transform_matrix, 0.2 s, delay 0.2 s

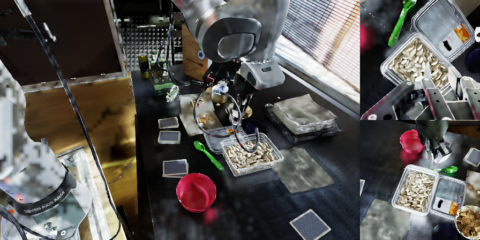R 556 -91 198, 9 10 -99, 87 47 13, 30. Camera 164 -395 579, 38 66 -65, 85 -53 -3
matrix: -0.482 0.872 0.088 0.556 0.875 0.473 0.105 -0.091 0.050 0.128 -0.991 0.198; gripper: 0.030

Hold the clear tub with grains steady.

matrix: -0.238 0.969 0.067 0.585 0.970 0.235 0.055 -0.129 0.038 0.078 -0.996 0.157; gripper: 0.031
